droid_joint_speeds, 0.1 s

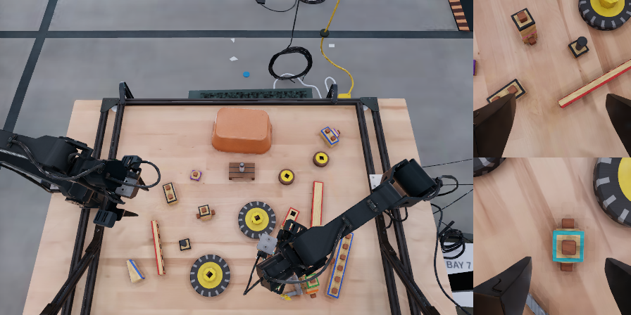R joints 31 113 84 -52 12 55, -179 -96 85, 11 25 -96, 91 -42 -1, 54. L joints -16 51 53 -64 0 0, -58 259 203, -13 -46 -88, -96 27 0, 66. Camera -298 -4 1021, 41 1 -91, 0 -100 -1

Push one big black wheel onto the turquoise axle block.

[-0.09, 0.26, -0.14, 0.35, -0.03, -0.08, 0.33, 0.00, 0.00, 0.00, 0.00, 0.00, 0.00, 0.17]
